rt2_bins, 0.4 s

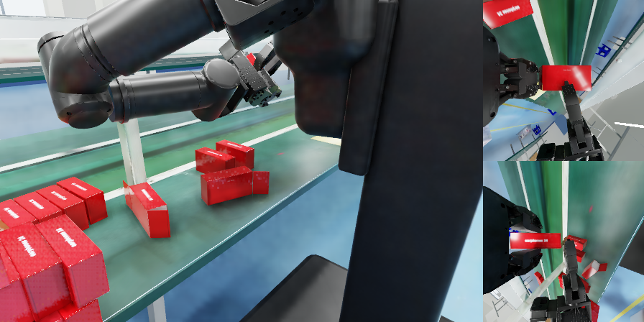R 309 -189 267, 41 48 -78, -28 87 40, 40. L 251 -169 203, 35 -87 -34, -60 -49 63, 0. Camera -286 584 375, 60 -70 -38, -76 -65 1

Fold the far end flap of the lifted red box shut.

0 128 129 128 129 128 128 255 131 127 129 128 128 128 255
